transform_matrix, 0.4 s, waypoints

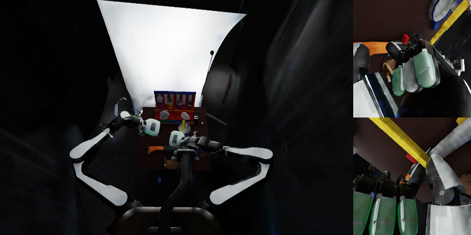R 366 -49 65, -31 9 -95, -39 -92 4, 7, tips 48 85 63, 47 52 70, 21 76 6, 35 74 -11, 48 72 -25. L 425 133 89, -27 8 -96, 2 -100 -8, 29, tips 31 -97 73, 31 -41 76, 20 -73 13, 36 -71 1, 49 -73 -16. Camera -101 -20 1123, 54 0 -84, 0 -100 1
right matrix: 0.867 -0.387 -0.315 0.366 -0.380 -0.921 0.087 -0.049 -0.323 0.044 -0.945 0.065; gripper: 0.007; thumb: 0.048 0.085 0.063; index: 0.047 0.052 0.070; middle: 0.021 0.076 0.006; ring: 0.035 0.074 -0.011; little: 0.048 0.072 -0.025
left matrix: 0.963 0.017 -0.270 0.425 0.039 -0.996 0.077 0.133 -0.268 -0.085 -0.960 0.089; gripper: 0.029; thumb: 0.031 -0.097 0.073; index: 0.031 -0.041 0.076; middle: 0.020 -0.073 0.013; ring: 0.036 -0.071 0.001; little: 0.049 -0.073 -0.016

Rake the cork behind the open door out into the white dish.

right matrix: 0.870 -0.388 -0.305 0.349 -0.383 -0.920 0.077 -0.048 -0.311 0.050 -0.949 0.070; gripper: 0.000; thumb: 0.048 0.086 0.063
left gripper: 0.033; thumb: 0.031 -0.096 0.073
